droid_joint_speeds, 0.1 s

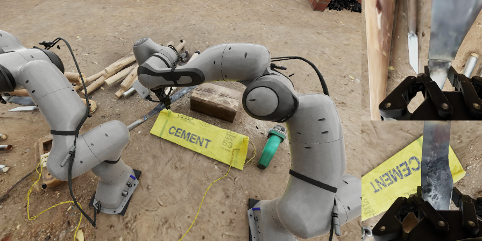R joints 34 47 38 -72 -32 98 114, 381 225 173, -1 -22 -98, 67 72 -17, 61. L joints 53 47 27 -75 -16 128 -27, 223 1105 152, -6 20 -98, -97 -26 0, 41. Camera -175 10 844, 57 13 -81, 24 -97 1

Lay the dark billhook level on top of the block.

[0.00, 0.00, 0.00, -0.01, 0.00, 0.01, 0.00, 0.76, 0.00, 0.01, 0.00, 0.00, 0.00, 0.00, 0.00, 1.00]
